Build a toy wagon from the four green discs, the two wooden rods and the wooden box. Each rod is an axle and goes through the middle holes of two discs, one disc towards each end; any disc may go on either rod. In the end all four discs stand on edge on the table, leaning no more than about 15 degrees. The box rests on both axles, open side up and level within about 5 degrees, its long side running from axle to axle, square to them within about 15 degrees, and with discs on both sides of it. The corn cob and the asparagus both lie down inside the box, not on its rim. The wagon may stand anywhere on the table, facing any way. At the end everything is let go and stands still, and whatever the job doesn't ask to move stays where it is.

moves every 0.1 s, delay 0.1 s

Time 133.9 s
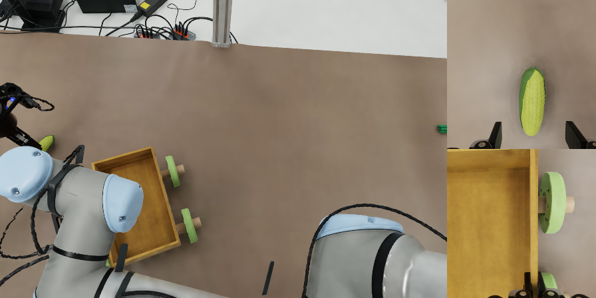C567 R437676282500600500405500467007 L370694333500600500586500449067

hold
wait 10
R500504500 L502504504
R500507500 L505507507500501500500
R500509500 L506511509500502500500
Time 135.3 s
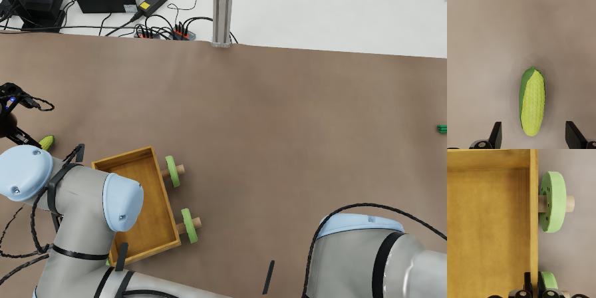C567 R437676282500600500405500467008 L371695333500600500586500449067

R500512500 L507515510
R501514500 L506517508500503500500
R501515499 L505519506500504500500
R501515499 L503521504500503500500
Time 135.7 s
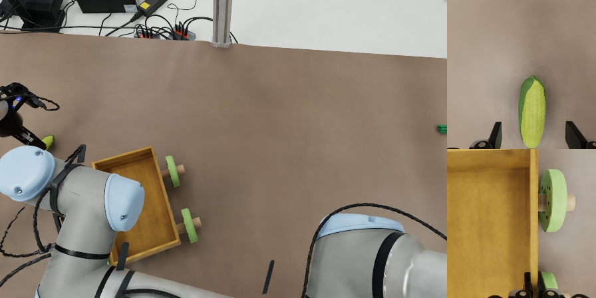C567 R436677283500600500405500467008 L372698335500600500585500448067

R501515498 L502522502
R501516498 L501520501
R501516498 L501519500
R501515499 L500515500
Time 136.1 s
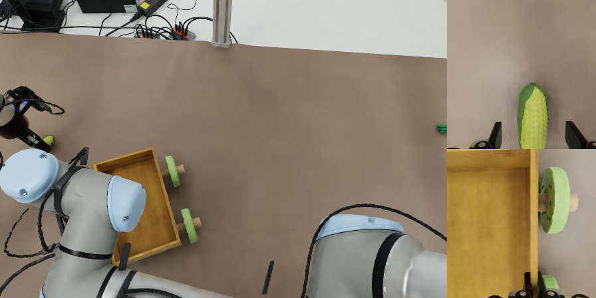C567 R436680283500600500405500467008 L373702336500600500584500446067

R501514499 L500512500
R501511499 L500509500
R501509499 L500506500
R501507499 L500504500500500500460
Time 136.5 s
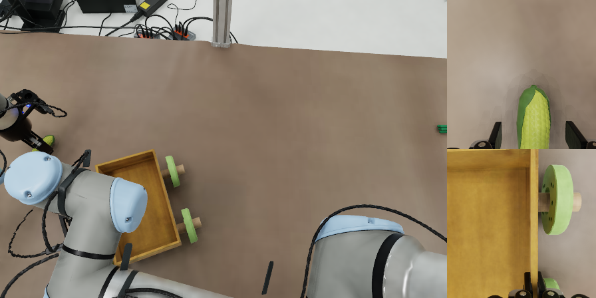C567 R436683283500600500405500467008 L373705336500600500584500446067

R501505498 L500503500500500500460
R501504498500500500525 L500502500500500500460
R501504498500500500525
R501503499500500500525 L500500500500500500460
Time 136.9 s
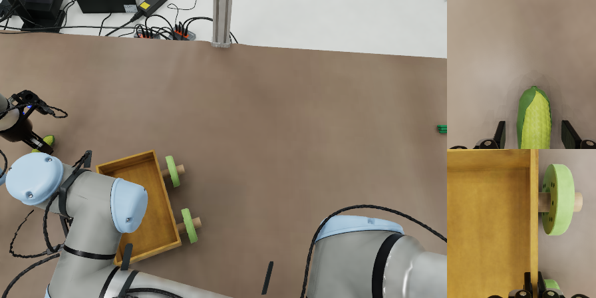C567 R436683283500600500405500467008 L373706336500600500584500446053

R501502499500500500525 L500499500500500500462
R500502499500500499514 L500498500500500500474
L500497500500500500475
R500492500 L500492500500500500475
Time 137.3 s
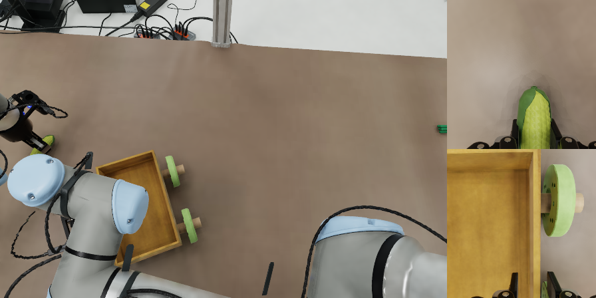C567 R437684282500600500405500467032 L373706336500600500584500446032

R500483500 L500486500
R507462503500500500530 L507469497
R515442506500500501530 L513454494
R532432512500500501530 L522441490
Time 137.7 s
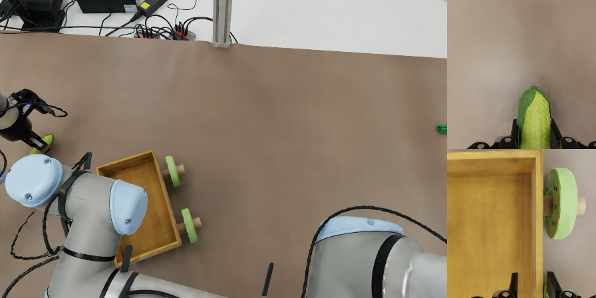C567 R438682282501600500405501467032 L373703336500600500584500445032

R549430517500500501529 L529433486
R544447515500500501516 L524446488
R551448517 L527444487
R557449518 L530442486
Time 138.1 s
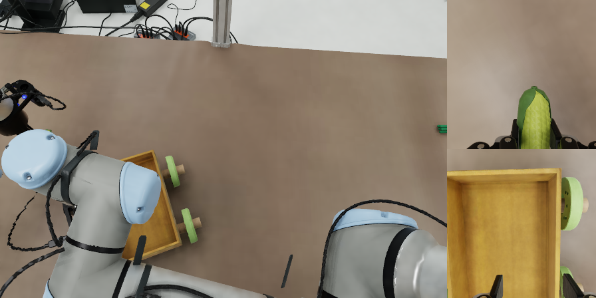C567 R446667285501600500405501468062 L379690333500600500584500445032

R565446520 L534437484
R571443522 L538432482
R556455518 L531446486
R558455518 L532444485
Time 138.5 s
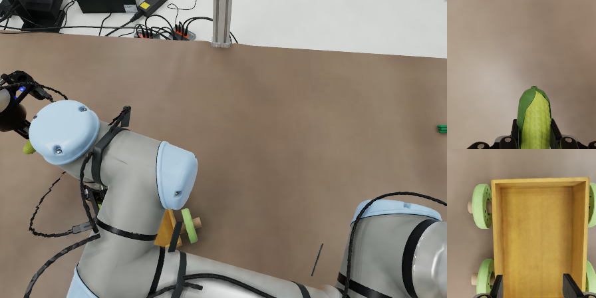C567 R460655289500600500405500468062 L387676329500600500584500446032

R561454519 L533443485
R567450521 L536437483
R555459517 L529449487
R558457517 L531446486
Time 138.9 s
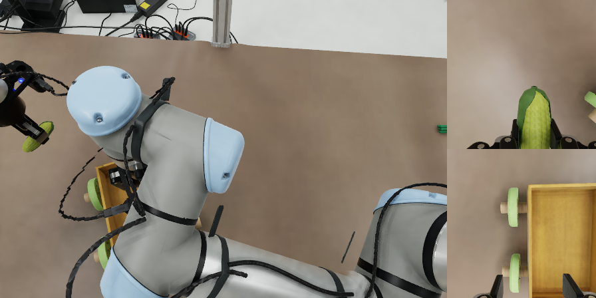C567 R475644294500600500405500468062 L395663326500600500584500446032

R548464514 L525455488
R542468512 L522460490
R530476509 L515471493
R519484506 L509481495
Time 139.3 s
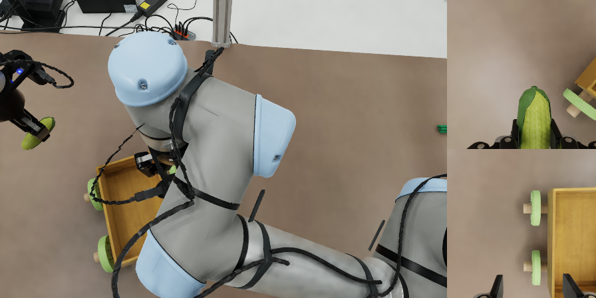C567 R487636297500600500405500468062 L402653323500600500584500446032

R511490503 L505489498
R506494502 L502493499
R503496501 L501495500
R502496501 L500496500
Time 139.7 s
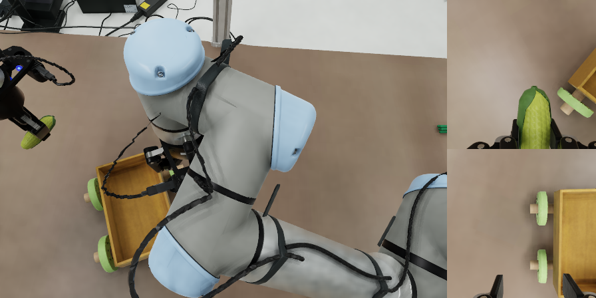C567 R490634298500600500405500468062 L404650322500600500584500446032

R501497501 L500497500
R500498500
hold
hold
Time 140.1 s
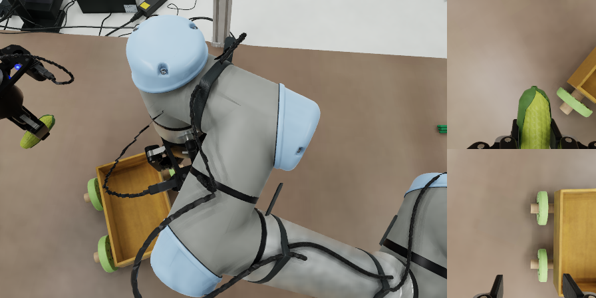C567 R491633298500600500405500467062 L404649322500600500584500446032

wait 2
R501502502
R503505506500498499500
R508510514500496499500
R514516524500494498500
R522524535500491497500
R530530546500489497500
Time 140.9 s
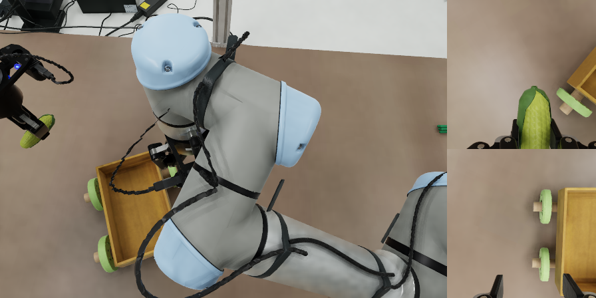C567 R492634301500600500406501465062 L404649322500600500584500446032

R540537556501486497500
R550542565500484496500
R561547573500481496500
R572550579500479495500
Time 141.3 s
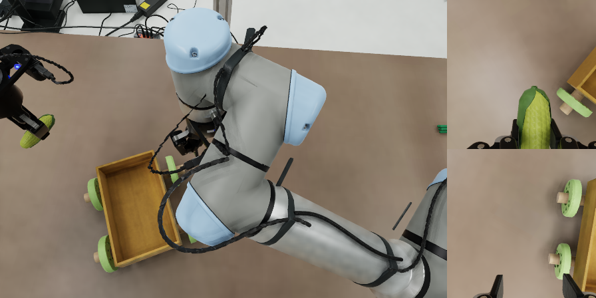C567 R501642313503600501411503455062 L404649322500600500584500446032

R585553584500478495500
R569542566500483496500
R579543567499482496500
R591544569498481496500
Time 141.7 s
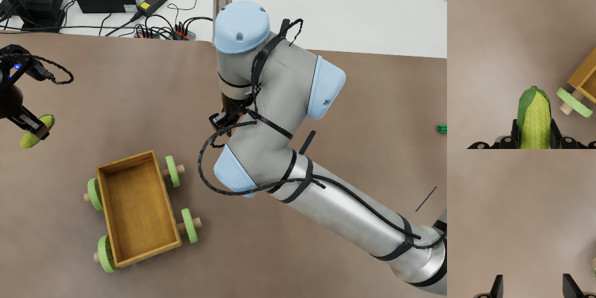C567 R518654331506600502420506440062 L404649322500600500584500446032

R609548575498478496500
R591538560498482497500
R605539561498481497500
R618540560498479497500
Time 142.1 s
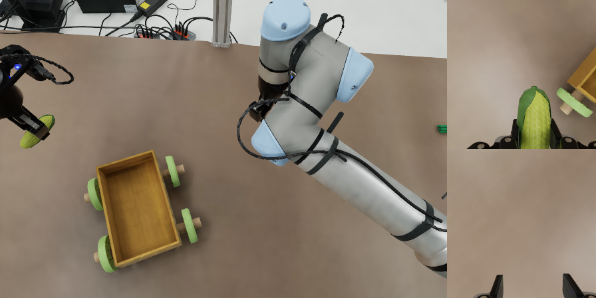C567 R540664347509600502431507428062 L404649322500600500584500446032

R596532547498483497500
R613534548498481497500
R628534546497480497500
R605527536498484497500
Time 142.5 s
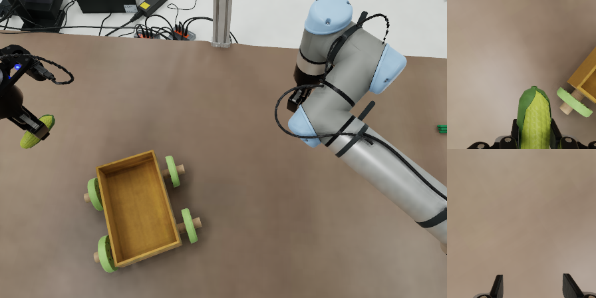C567 R565672359511599502443508418062 L404649322500600500584500446032

R622528534497482498500
R635528530497481498500
R610523522497485498500
R624523519497483498500
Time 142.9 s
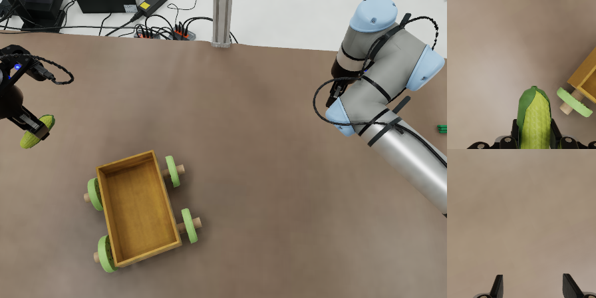C567 R593678368513599501457507410062 L404649322500600500584500446032

R634523513497482498500
R608518509498485499500
R620519504497484499500
R627519497497483499500
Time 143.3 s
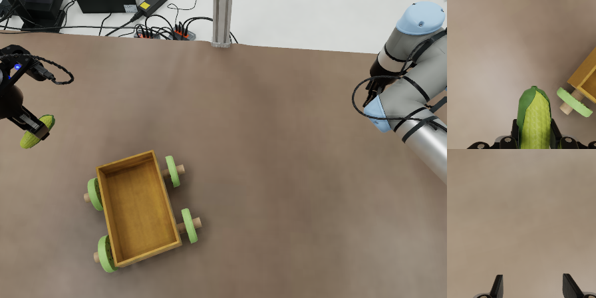C567 R622683371514599501470505405062 L404649322500600500584500446032

R602515496498486499500
R610515490498485500500
R612514485497485500500
R618514480497484500500
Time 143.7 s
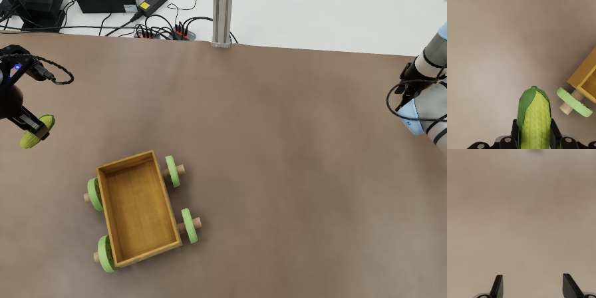C567 R648687371514599501482504402062 L404649322500600500584500446032

R618514475497484500500
R611513472498485500500
R599511471498487500500
R584510473498489500500
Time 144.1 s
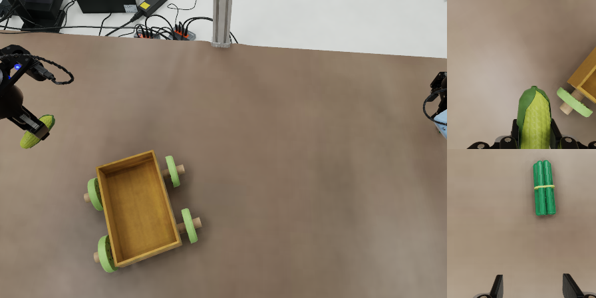C567 R676690365514599501496501400062 L404649322500600500584500446032

R567508477499491500500
R549506482499494500500
R532504488499496500500
R519503492
